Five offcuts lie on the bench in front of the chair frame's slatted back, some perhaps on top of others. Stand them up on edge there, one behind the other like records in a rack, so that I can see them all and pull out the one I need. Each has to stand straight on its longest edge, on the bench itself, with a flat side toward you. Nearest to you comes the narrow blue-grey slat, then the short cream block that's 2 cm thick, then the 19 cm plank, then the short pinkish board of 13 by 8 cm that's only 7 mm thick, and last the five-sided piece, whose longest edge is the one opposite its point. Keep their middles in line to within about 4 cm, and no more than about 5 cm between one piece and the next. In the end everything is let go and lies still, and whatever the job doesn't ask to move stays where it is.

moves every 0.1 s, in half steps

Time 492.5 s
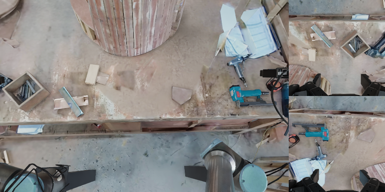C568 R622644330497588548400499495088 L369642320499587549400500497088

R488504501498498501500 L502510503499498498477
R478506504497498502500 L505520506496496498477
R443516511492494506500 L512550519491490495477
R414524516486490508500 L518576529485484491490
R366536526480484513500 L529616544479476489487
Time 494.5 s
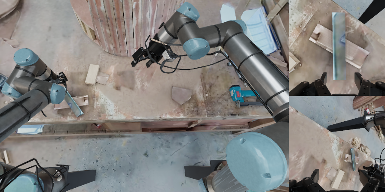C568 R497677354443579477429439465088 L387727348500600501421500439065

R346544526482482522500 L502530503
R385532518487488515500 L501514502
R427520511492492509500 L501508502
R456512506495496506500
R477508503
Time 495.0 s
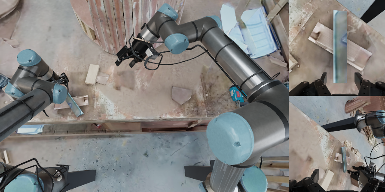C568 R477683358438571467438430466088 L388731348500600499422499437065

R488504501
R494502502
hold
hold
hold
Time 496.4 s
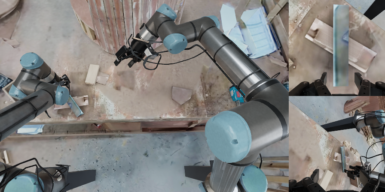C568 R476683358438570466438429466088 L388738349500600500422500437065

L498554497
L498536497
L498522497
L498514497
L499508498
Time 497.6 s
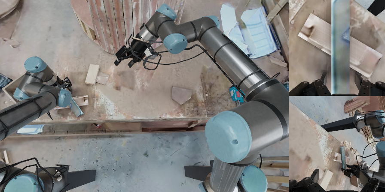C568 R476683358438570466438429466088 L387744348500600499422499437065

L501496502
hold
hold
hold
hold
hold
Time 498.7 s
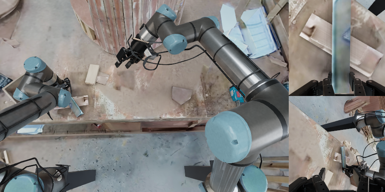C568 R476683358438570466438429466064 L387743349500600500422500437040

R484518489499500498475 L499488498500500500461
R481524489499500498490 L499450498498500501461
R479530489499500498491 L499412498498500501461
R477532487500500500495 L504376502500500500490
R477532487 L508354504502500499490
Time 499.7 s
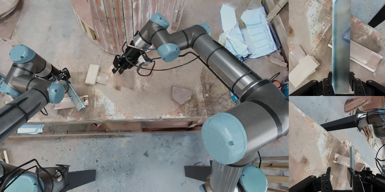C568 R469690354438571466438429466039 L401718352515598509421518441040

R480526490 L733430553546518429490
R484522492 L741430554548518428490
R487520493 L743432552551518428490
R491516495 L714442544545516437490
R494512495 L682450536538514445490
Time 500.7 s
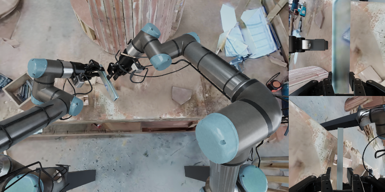C568 R461700350438571466438429466039 L449705363562571535438571466040

R464542480 L507500499
R480524487
R491514495
R496508498
R499504498
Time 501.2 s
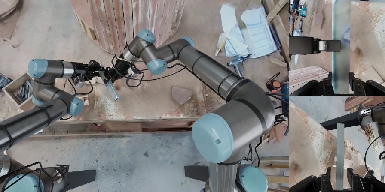C568 R457704348438571466438429466039 L450705363562570535438571466040

hold
hold
hold
hold
R500500500499500498462
R500500500499500498462
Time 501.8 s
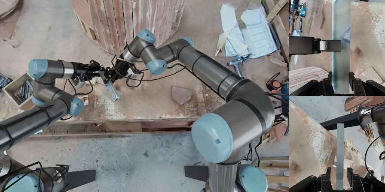C568 R457704347438571466438429466039 L450705363562570534438571466040

R500500500499500498462
hold
R500498503500500500471
R500500503500500500485
R500500503501500502486
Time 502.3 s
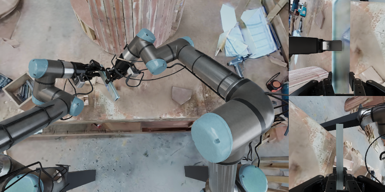C568 R457704347438571465438429467015 L450705363562570535438571466040

R498500501501500502486
L500500500500500500540
L500500500500500500540
L500500500500500500540
L502500499500500500540
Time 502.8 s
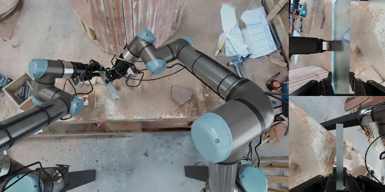C568 R457704348438571466438429466015 L449705363562570535438571466041

L502500499500500500540
L500500500500500500526
L500500500500500500510
hold
hold
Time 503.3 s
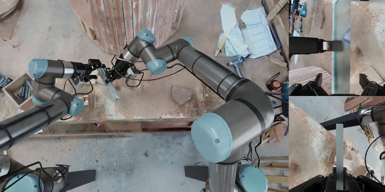C568 R457705348438571466438429466015 L450705363562570535438571466084

hold
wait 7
L492492496
L485484491
L468466482
L453450475498502501500
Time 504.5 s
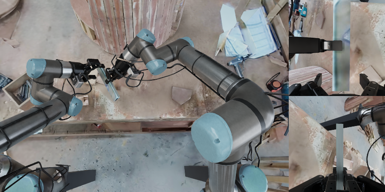C568 R457705347438570466438429466015 L448703363562570535438571466084

R504502499503498498490 L444470500497510520500
R506504498505496496490 L441496525498520537500
R533524490523482490490 L435538570496538566500
R555542480538470483490 L429574608493556589500
R594572465561446471490 L424614634485572602500
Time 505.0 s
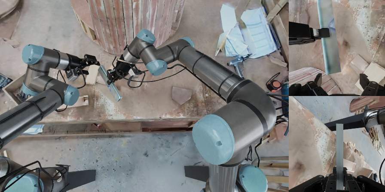C568 R461707347443575468438434457015 L439704369547584526419553475084

R623594456576428461490 L419644651476582610500
R645610449582410449490 L425658639473580599500
R660618445584398442490 L433664625469574587500
R660616445575394437490 L452630588475554562500
R656610447565394434490 L468596557482536542500
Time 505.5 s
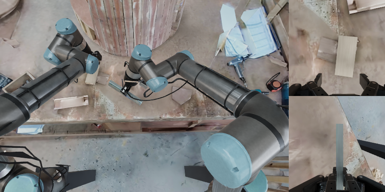C568 R481723339476596485457476413015 L429726389507600504400507506084

R625588459548414445490 L482560532490520523500
R597566468534432456490 L492534516494512512500
R563542479521456471490 L496518508496506505500
R536524487512474483490 L500510503
R519514493505486491490 L501504502
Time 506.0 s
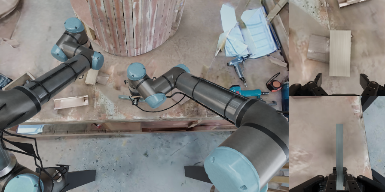C568 R495732335500600499486499401015 L427732392500600500401500513084

R509508495502494496490 L500504500
R503504498
hold
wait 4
R500510500 L500512497
R500518500 L500524497
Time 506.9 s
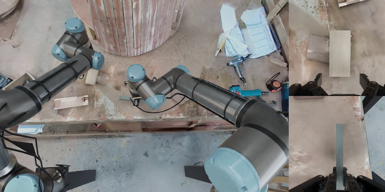C568 R496733334501600500488500401015 L427732392500600500401500513084

R500534500 L500548497
R500546500 L499568496
R500548500 L499572498
R500546500 L499570498
R502534499 L499552498
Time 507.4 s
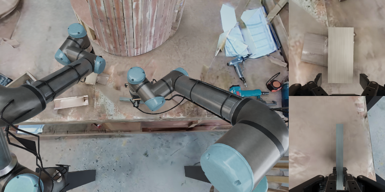C568 R496739334501600500488500401015 L427741392500600500401500513084

R502524499 L499534498
R502514499 L499520498
R500508500 L499510498
R500504500 L499504498
hold
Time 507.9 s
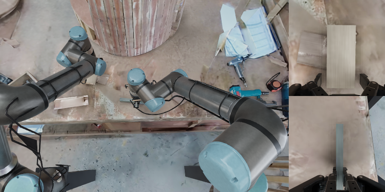C568 R496741334501600500488500401015 L427745391500600500401500513084

hold
hold
hold
hold
hold
L501496502
L501496502
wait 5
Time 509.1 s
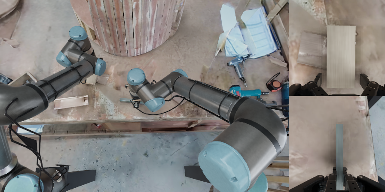C568 R496741334501600500488500401015 L427744391500600500401500513084

R500500500500500500525 L500502500500502500460
R500500500500500500525 L500502500500502500460
R500500500500500500525 L500502500500502500460
R500500500500500500525
R500500500500500500523 L500502500500500500460
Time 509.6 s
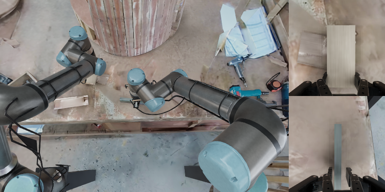C568 R496741334501600500488500401033 L427744391500600500401500514059

R500500500500500500507 L500502500500500500460
L500502500500500500460
L499502498500500500460
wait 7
R500484500 L499494498
R500470500 L499488498
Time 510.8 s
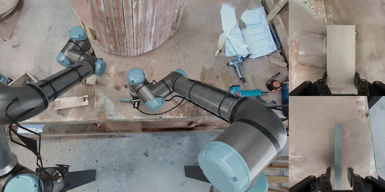C568 R496741334501600499488500401040 L427744391500600500401500514059

R500440500 L499450498
R500416500 L499410498
R495406504500506503500 L504372499503496498490
R489402509498510507500 L506348495504494495490
R464398523487532523500 L532356463512478476490
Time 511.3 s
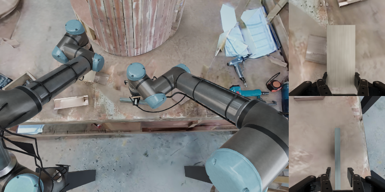C568 R496731334501600499487499401040 L427734391500600500401500513059

R443396537475552537500 L554370433520460457490
R416384552458576550500 L582388394525440430490
R398372564444592558500 L603402365529426410490
R385362574428602561500 L613408349524420393490
R379358579417606559500 L618412338519420384490
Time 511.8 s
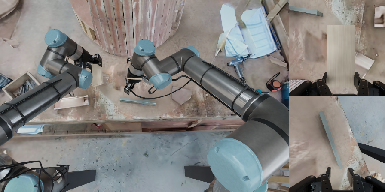C568 R483712342471594483453470417040 L440716376533592518408536484059

R385366577415596553500 L599424360510436399490
R393374570414586546500 L578436382506452417490
R407420547433562534500 L550454418502470443490
R417462524450544524500 L529470450502482466490
R420514498468526514500 L516482472501492482490
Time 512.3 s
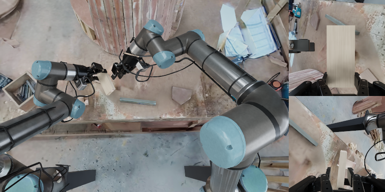C568 R467697351442574468438433459040 L451708360560573533435569467059

R417552478481514507500 L507490487501496492490
R433554476491506505500 L504492495
R449546476 L503494498
R469532483 L502496499
R483520488
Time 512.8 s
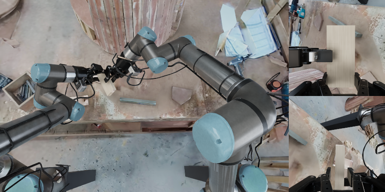C568 R458703348438571466438429465040 L451707359562571534438571466059

R492512493
R496508495
R498506497
R498504497
R498504497
hold
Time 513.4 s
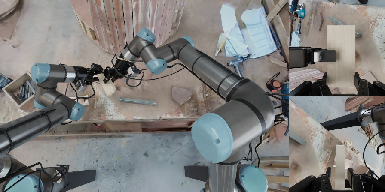C568 R457704348438571466438429466040 L451707359562571534438571466059

hold
hold
hold
hold
R501500502500500500460
R501500502500500500460
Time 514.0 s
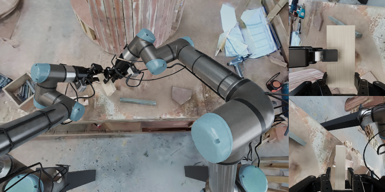C568 R457704348438571466438429466040 L451707359562571534438571466059

R501500502500500500460
hold
R500500500500500500469
R500500500500500500480
R500500500500500500480
R500500500500500500480
